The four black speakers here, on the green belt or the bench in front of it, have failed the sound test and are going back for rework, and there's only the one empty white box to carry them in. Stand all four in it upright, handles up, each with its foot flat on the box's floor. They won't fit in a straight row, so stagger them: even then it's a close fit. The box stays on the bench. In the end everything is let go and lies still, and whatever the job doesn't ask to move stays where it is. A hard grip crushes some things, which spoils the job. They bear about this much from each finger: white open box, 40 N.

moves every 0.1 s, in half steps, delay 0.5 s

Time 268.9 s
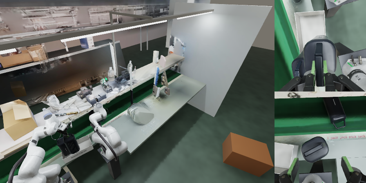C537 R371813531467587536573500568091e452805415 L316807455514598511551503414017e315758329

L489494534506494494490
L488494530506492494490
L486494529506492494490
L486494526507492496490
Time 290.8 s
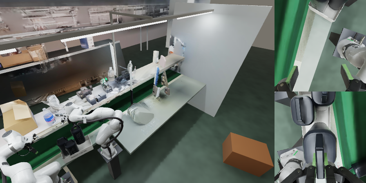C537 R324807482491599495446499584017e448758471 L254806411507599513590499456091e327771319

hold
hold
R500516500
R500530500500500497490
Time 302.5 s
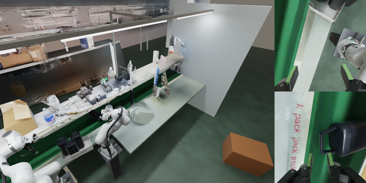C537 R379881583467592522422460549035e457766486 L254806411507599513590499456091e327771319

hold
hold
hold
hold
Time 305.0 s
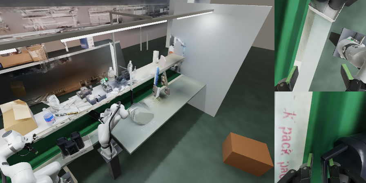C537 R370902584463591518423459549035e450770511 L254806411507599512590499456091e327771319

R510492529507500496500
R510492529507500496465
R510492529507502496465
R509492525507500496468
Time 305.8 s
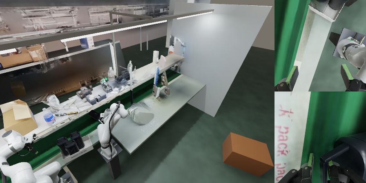C537 R370904586463591519423459549027e449770514 L254806411507599512590499456091e327771319

R507494507
R501494504
R500496503
R499496501
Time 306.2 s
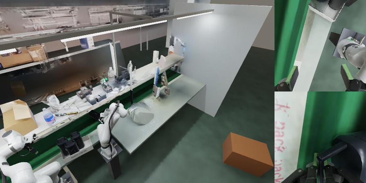C537 R369903588465591520422459547013e447769515 L254806411507599512590499456091e327771319

R499496501
R499496501
R497496500
R497496500
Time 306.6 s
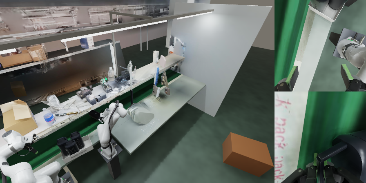C537 R371903588466592521421460547013e446769515 L254806411507599512590499456091e327771319

R496496499
R493496499
R493498499
R491500497
R493500496
R491500497
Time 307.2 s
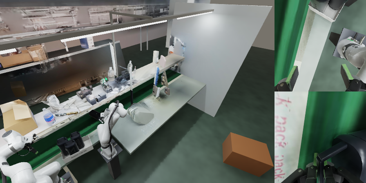C537 R371903589466592521422460547013e446769515 L254806411507599512590499456091e327771319

R493500499
R493500499
R493500499
R507482487499502499490
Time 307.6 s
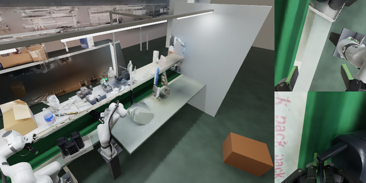C537 R371903589466591521422460548013e446769514 L254806411507599512590499456091e327771319

R522462477499504496490
R544436460497506492490
R568424443495508485490
R588418423493508479490
R596420409490510473490
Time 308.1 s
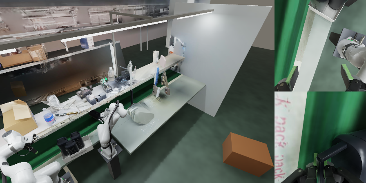C537 R371902588466591521422460549013e447768513 L254806411507599512590499456091e327771319

R593420403485510475490
R583418405485510478490e542528312
R569406411483508483490
R559394418483508489490
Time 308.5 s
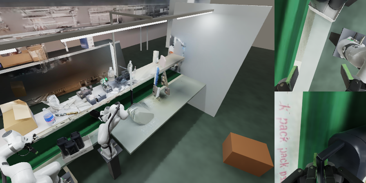C537 R374890586467592522425460553014e450765500 L254806411507599512590499456091e327771319

R551384424483508492490
R545380430484506493490
R540378441484504493490
R536376451483502492490
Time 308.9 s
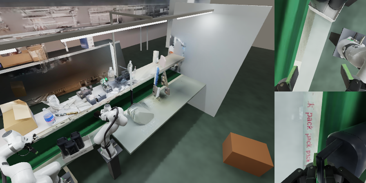C537 R388876577482596520425474561014e451761473 L254806411507599512590499456091e327771319

R525390463484500493490
R518404473484500493490
R514418480484498493490
R511422486484498493490
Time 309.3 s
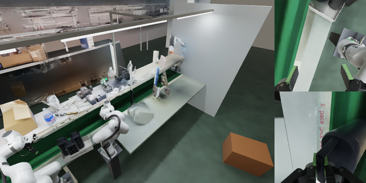C537 R396858568490598514429483568016e456768454 L254806411507599512590499456091e327771319

R508412489486498492490
R505400491486496492490e498478540
R501424496487496493490e499480541
R494452500490494496490
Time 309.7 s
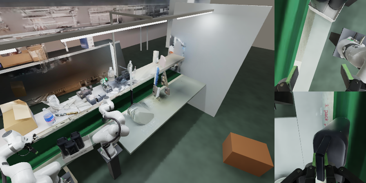C537 R401840563493599510431488571017e457772447 L254806411507599512590499456091e327771319

R489480506491494497490
R487494504491494497490
R490500502490494496490
R492500500490494496490
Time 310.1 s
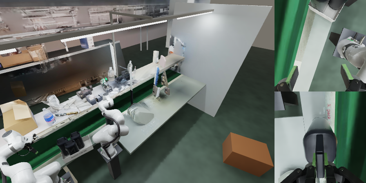C537 R403828561496600507432492573017e455771447 L254806411507599512590499456091e327771319

R494500503491496497490
R497502503493498499490
R501502504
R504502501
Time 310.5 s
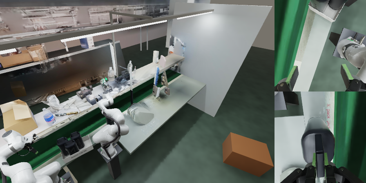C537 R403823561496600507432493573017e456770449 L254806411507599512590499456091e327771319

hold
hold
hold
hold
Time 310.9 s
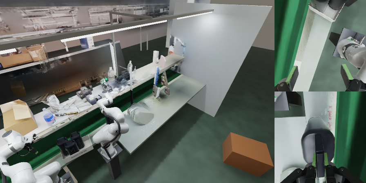C537 R402823561498600503431496572017e456769452 L254806411507599512590499456091e327771319

hold
R484494473
R469486448501502501490
R466484443
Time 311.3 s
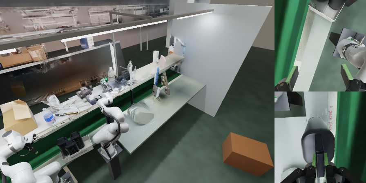C537 R403823562498600502431497572017e455768453 L254806411507599512590499456091e327771319

R459484430506506500490
R457486423506510500490
R454486415506512500490
R468494433506510500490
R469494434506510500490
R469494431506512500490
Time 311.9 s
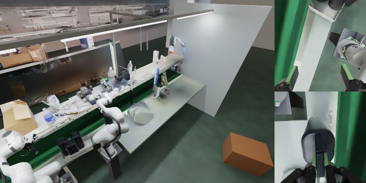C537 R399821557497600501430497571017e456770451 L254806411507599512590499456091e327771319

R460492423506514500490
R470496438507512498490
R470496438507512498490
R469496437507514498490
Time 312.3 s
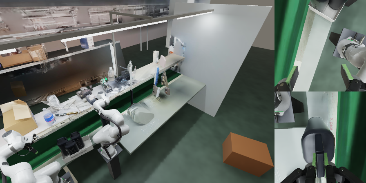C537 R392817546496600501431497572017e457773447 L254806411507599512590499456091e327771319

R462492427504514499490
R471498444504512499490
R469496445506514497490
R466496443507514498490
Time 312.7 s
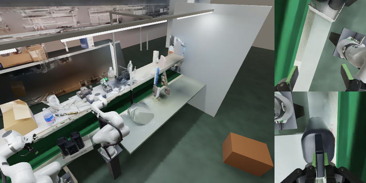C537 R385815536496600502432496574017e458777443 L254806411507599512590499456091e327771319

R459494433507514498490
R468498450506512500490
R466498448506514500490
R464496446504514499490
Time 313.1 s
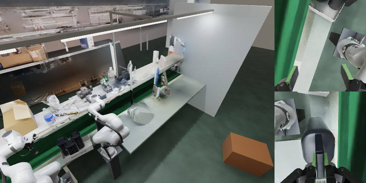C537 R380812526496600503434495575017e459779440 L254806411507599512590499456091e327771319

R455494434504514499490e504508496
R465498453504512499490e504506501
R464496451504514499490
R462492450506514500490
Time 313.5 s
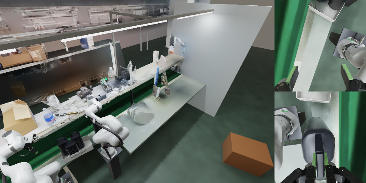C537 R374809517496600505436494576017e458781437 L254806411507599512590499456091e327771319

R454490439506516500490
R465490455506514500490
R465492455504514499490
R462494453504516499490
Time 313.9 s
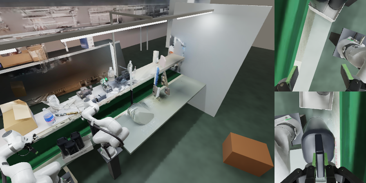C537 R367808507496600505437493578017e459782437 L254806411507599512590499456091e327771319

R455496443504516499490
R464496460504514499490
R462498458503516497490
R458498457503516497490
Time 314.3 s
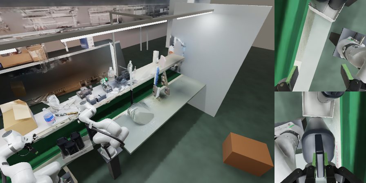C537 R361807497496600507439492579017e459782436 L254806411507599512590499456091e327771319

R454500453501516496490
R454500456501516496490
R458500465501516496490
R464498477501516496490
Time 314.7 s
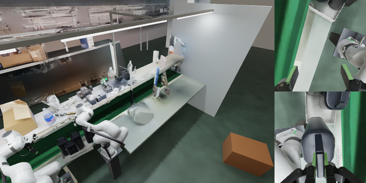C537 R355806487495600508440491579017e458783435 L254806411507599512590499456091e327771319

R472498492501516496490
R470498505501514499490
R469500515503514500490
R468502519501514501490
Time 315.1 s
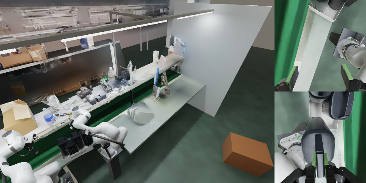C537 R350807476496600508441491580017e457782435 L254806411507599512590499456091e327771319

R464502521503514503490
R465502525503514503490
R462500528504514504490
R461500526504514504490
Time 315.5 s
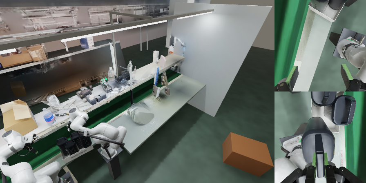C537 R347807471497600508442491581017e456780434 L254806411507599512590499456091e327771319

R460502528504514507490e480478503
R464502529503514506490e482480502
R469502529504512504490
R475502529503512503490
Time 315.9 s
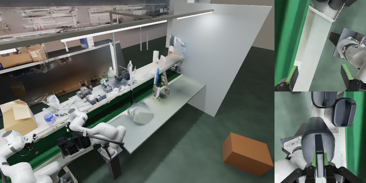C537 R345807470497600508442492581017e455779434 L254806411507599512590499456091e327771319

R477502527503512503490
R477500527503512503490
R477500527504514504490
R481500526503512503490
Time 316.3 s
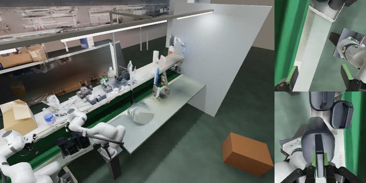C537 R343807470496600508442491581017e454778435 L254806411507599512590499456091e327771319

R489500523504508501490
R496500521503506500490
R499498518
R502496516
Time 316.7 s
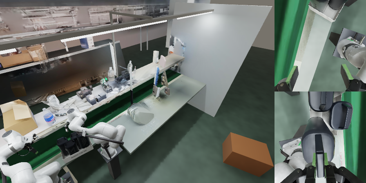C537 R342807470495600508444490582017e454777435 L254806411507599512590499456091e327771319

R503496514
R504498510
R503498506
R503498503
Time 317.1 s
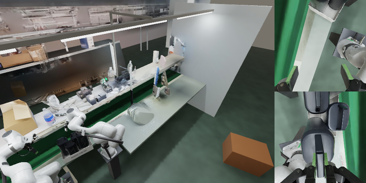C537 R340807472495600508447491584017e452776436 L254806411507599512590499456091e327771319

hold
hold
hold
hold
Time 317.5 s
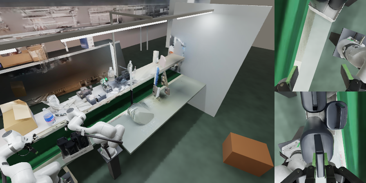C537 R340807473495599509448490585017e452775435 L254806411507599512590499456091e327771319

R500500506504498501490
R499500510507496501490
R497502509507496501490
R497502506506498503490
R499504501
R497504500
R499506499
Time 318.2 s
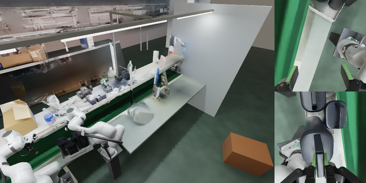C537 R340807474495599510448489584017e452775435 L254806411507599512590499456091e327771319

R499506499
R499514499
R499522499
R499528499
